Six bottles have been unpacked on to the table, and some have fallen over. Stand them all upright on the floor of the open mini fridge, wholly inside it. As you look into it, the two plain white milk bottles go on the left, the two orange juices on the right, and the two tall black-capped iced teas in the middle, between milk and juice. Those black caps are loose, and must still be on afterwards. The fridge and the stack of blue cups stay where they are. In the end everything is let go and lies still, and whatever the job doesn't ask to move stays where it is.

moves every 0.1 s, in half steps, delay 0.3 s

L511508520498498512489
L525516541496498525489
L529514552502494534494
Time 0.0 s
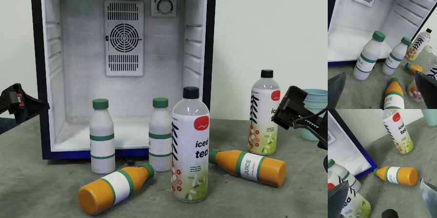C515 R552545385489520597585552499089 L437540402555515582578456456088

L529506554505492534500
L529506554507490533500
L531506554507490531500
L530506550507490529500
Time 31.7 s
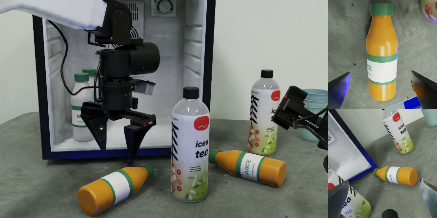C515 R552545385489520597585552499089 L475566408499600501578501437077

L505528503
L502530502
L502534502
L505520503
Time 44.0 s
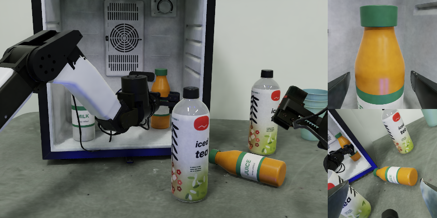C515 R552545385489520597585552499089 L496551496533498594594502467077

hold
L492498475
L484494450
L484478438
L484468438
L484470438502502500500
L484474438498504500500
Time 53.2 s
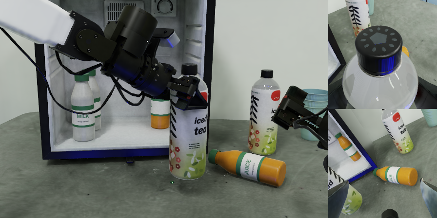C515 R552545385489520597585552499089 L513537414572550548555502416066

L498496502
L498496502
L498496502
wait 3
L492492526500488500500
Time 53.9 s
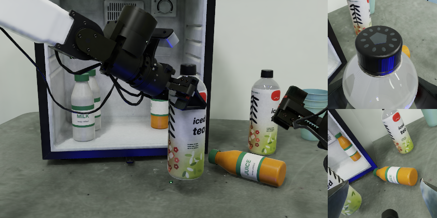C515 R552545385489520597585552499089 L512537415572550549555502417066

L484486551502476500500
L476484567502468500500
L474490565500466502500
L474492565498468502500
L474492565498468502500
L474494565498468502500
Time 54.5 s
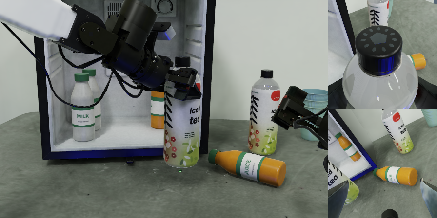C515 R552545385489520597585552499089 L508533425562548561569503428066

L474494563498468502500
L472494563498468500500
L470494564498468500500
L468496564498468502500
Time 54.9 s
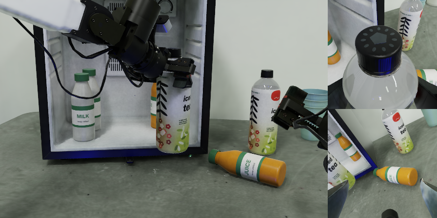C515 R552545385489520597585552499089 L504530438548548573582503443066

L468498562498468502500
L468500562498468502500
L465500560498468502500
L463502561498468502500
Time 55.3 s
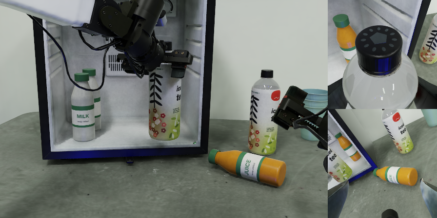C515 R552545385489520597585552499089 L498528450533548581592502461066

L463504561498470502500
L461506559498470502500
L461506559496470503500
L459508557496470503500
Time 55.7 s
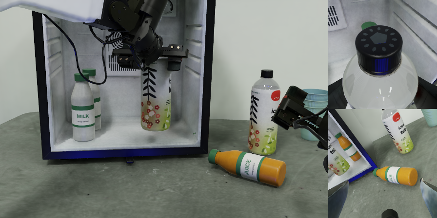C515 R552545385489520597585552499089 L491526462516548586598502480066

L458510555498470502500
L456514554498472502500
L456514554496474503500
L454518552496474503500
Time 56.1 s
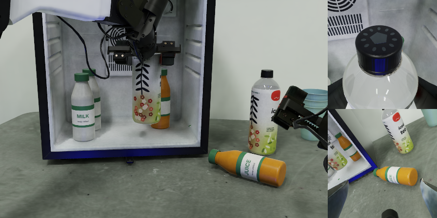C515 R552545385489520597585552499089 L484525473500548588600502499066

L453524550497474505500
L470522529497484505500
L474524525496488503500
L476522526498488502500
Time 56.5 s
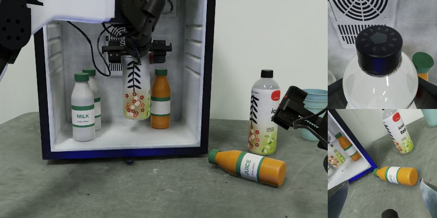C515 R552545385489520597585552499089 L476526483486548586599501516066

L472526529498488502500
L481524517497492505500
L492524511
L495526509
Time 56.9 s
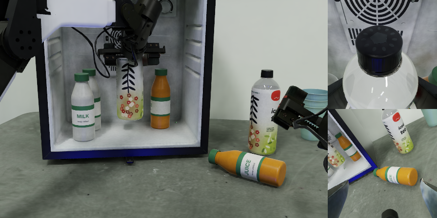C515 R552545385489520597585552499089 L471529488479549585597502523066

L494528511498498502500
L494528511
L497526509
L499526508498498502500
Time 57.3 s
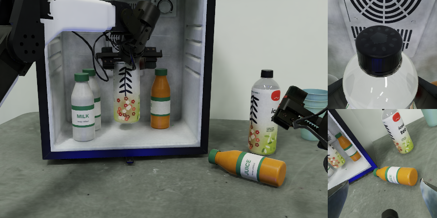C515 R552545385489520597585552499089 L470531490478549584597502525066

L499528508
L497524509
L497516505
L498512502
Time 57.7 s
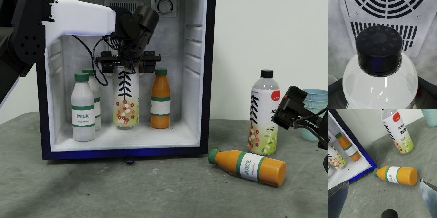C515 R552545385489520597585552499089 L469534491477549584597502525066

L500512502
L500512502
L500510502
L500510500
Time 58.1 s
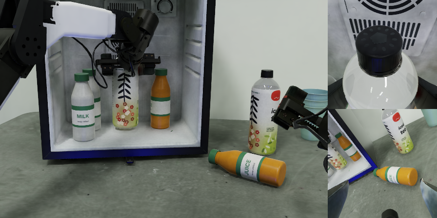C515 R552545385489520597585552499089 L469535492476549584597502526066

L500504500
hold
hold
hold
hold
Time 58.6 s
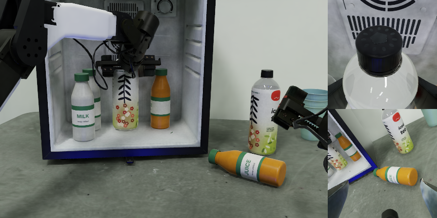C515 R552545385489520597585552499089 L469536492476549584597503526066

hold
L500502500500500500522
L500502500500500500522
L500502500500500500514
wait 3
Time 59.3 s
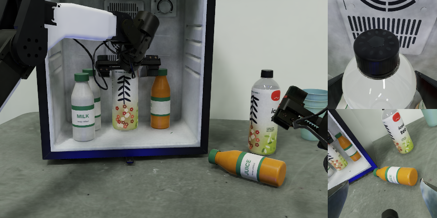C515 R552545385489520597585552499089 L469536492476549584596503526087

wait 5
R494504511489492492490 L508496474
R488508524479484481490 L514492451
R485508531476478476494 L520480438
R485506531477476473500 L518474438
R487508532475476474500 L508476438502500498500
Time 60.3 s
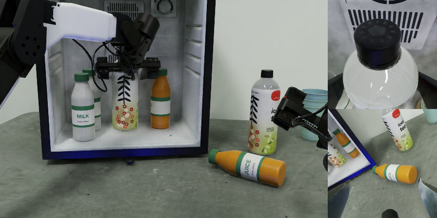C515 R552547387486529595588548498080 L469538488476550583597505525087

R487510532475476474500 L502478437502502498500
R487514532476474476500 L492478437502506498500
R487514532476472476500 L486478439501508496500
R487514532474472476500 L479478443499512496500
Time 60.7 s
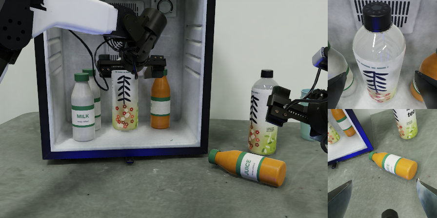C515 R550548393479547586594534504079 L472534476477550584597505524087

R487514532474472476500 L479480443499516496500
R487518534474470476500 L475482445499518496500
R489520534474470476500 L475482447499518496500
R491520534474470476500 L469482448499520496500
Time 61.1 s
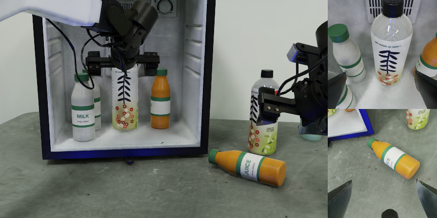C515 R548551399474564572596521516079 L467531464483551584598504517087

R493518532474472476500 L466482451501520496500
R495520531474472478500 L462484453501520496500
R495522531474472478500 L464484453501520496500
R493524532474470476500 L462484453504520497500
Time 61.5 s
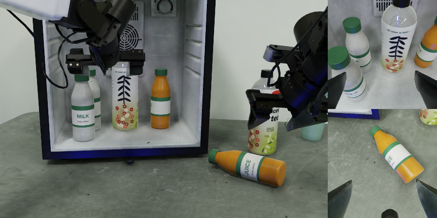C515 R547553406473579555594511531079 L461529454494552585600502506087

R493522530474470476500 L462484453504522497500
R495524529472470478500 L462484453504522497500
R497524529472470478500 L462486453505522495500
R496526527472470478500 L462488453505522495500
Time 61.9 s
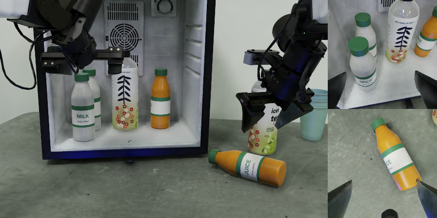C515 R547556414476590538588504547079 L453527445504551586600501494087

R496526525472468478500 L464486453506522497500
R496528525472468476500 L466486451508522497500
R496528525472468476500 L463490449508522497500
R498528523472468478500 L463492447508522499500
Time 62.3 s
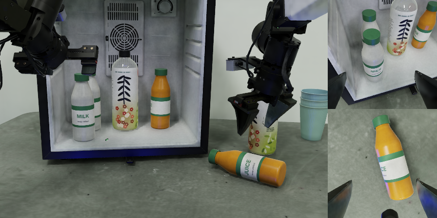C515 R547559422484597520578500562079 L444526436516548586598499482087

R497528521472468478500 L465492447508522499500
R499520506479480485500 L470494450508520499500
R500514490487492494500 L477494455506516499500
R504506487492498499500 L484496462506514499500
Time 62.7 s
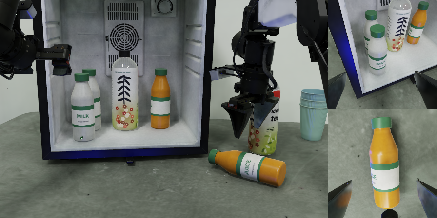C515 R546562430495600505565499576079 L436524427526543586596499472087

R503506493 L492498477504510499500
R501506494 L494498479504508499500
R501508494 L493496479504508499500
R499508494 L493494479504508499500
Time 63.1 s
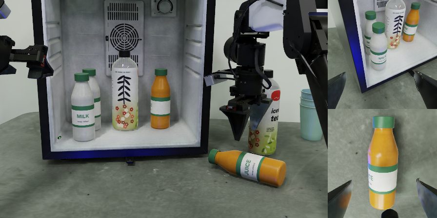C515 R546563429498600501561500579079 L431523421532540586594500465087

R499504496 L497496480504508499500
L497496480504506499500
L495496481504506499500
L495496483504506497500
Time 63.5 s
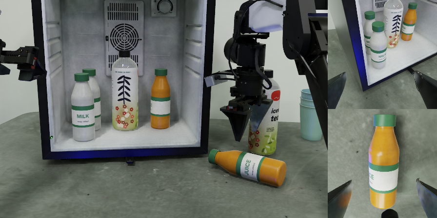C515 R546563429498600499561502579079 L429523418534538586593501463087

L499498484502506498500
L502496489
L503496493
L503496493
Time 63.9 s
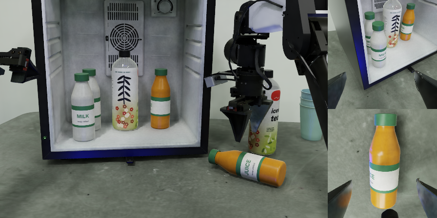C515 R546564429498600499561502579079 L428523416536537586592501461087

L505496495
L505496495
L503496495
L502496498
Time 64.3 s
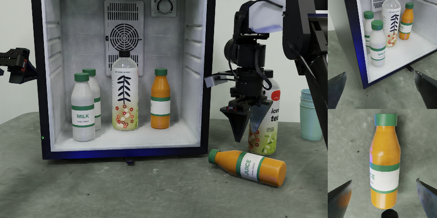C515 R546564429498600499561502579079 L428523415536537586592501461087

hold
hold
hold
R502526502
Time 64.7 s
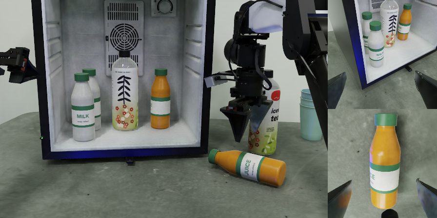C515 R546564429498600499561502579079 L428523415537537585592501460087

R502552502500502500500
R501538506
R500530510506502499500
R499534508
R499536506
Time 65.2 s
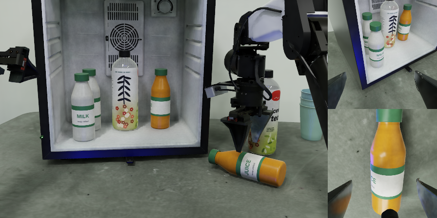C515 R547571428498600496562504579079 L428523415537536585592501460087

R499518508
R499516506
R499518504
R499518504
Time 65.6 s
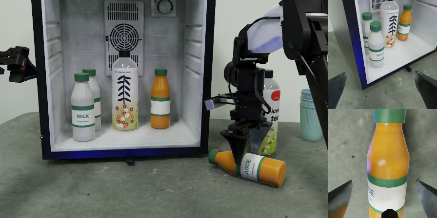C515 R547577428498600497562503579079 L428523415537536585592501460087

R499516506
R499514504
R499514504
R499514504
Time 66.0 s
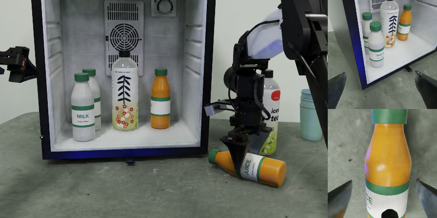C515 R547580428498600498562503579079 L428523415537536585592501460087

R501512504
R501506504
R499502504
hold
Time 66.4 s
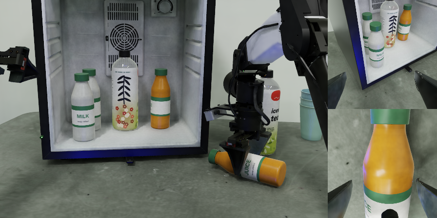C515 R547583428498600498562503579079 L428523415537536585592501460087

hold
hold
hold
hold
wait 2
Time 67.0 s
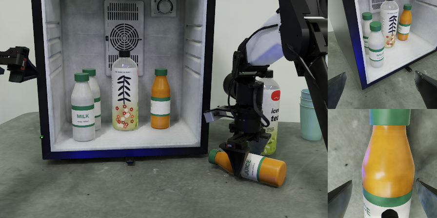C515 R547583428498600498562503579079 L428523415537536585592501460087

hold
R500500500500502500463
R500500500500500500463
R500500500500500500477
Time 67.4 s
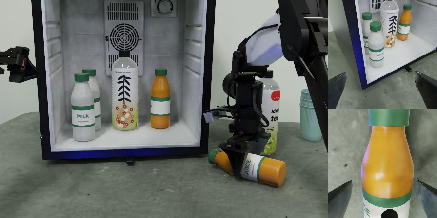C515 R547583428499600499562502578079 L428523415537536585592501460087

R500500500500500502488
R500500500500500502487
R500500498500500502487
R497470496
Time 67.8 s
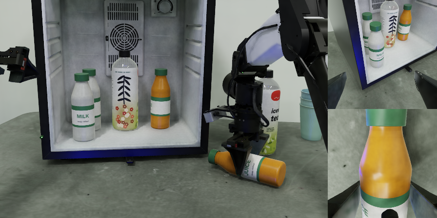C515 R547584428499600499562501578056 L428523415537536585592501460087

R497442496
R484422499510506500490
R470418503522510498490
R477446506518508499490
R491474506510504500490
R507490507
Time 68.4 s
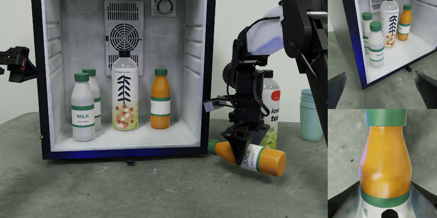C515 R544574427499600503564499576056 L428523415537536585592501460087

R507488507
R503486508
R503486508
R503488508
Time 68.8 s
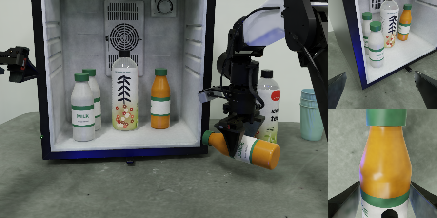C515 R542572427498600505565498576056 L428523415537536585592501460087

R501490506
R501496504
hold
hold
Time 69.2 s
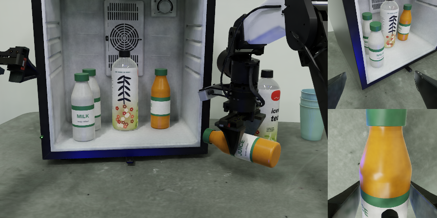C515 R543571428498600507565496576056 L428523415537536585592501460087

hold
R479490506514506500490
R459482511531514501490
R444476515539518504490
R441476522541518505490
R450478526543520505490
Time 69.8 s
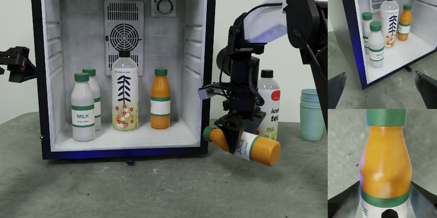C515 R540569428500599515568489572056 L428523415537536585592501460087

R454478530545522503490
R455474536545524505490
R456472540546524507490
R460472541546524507490
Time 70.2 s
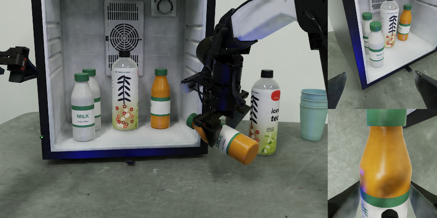C515 R529566431500592539576475560056 L428523415537536585592501460087

R462470543546526507490
R465468546546526509490
R469466548546526509490
R471468547546528509490
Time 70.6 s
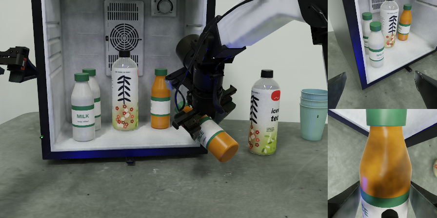C515 R520564436503580560583465543056 L428523415537536585592501460087

R471472545546528509490
R473472545546528511490
R475468547546528511490
R479466546547528513490
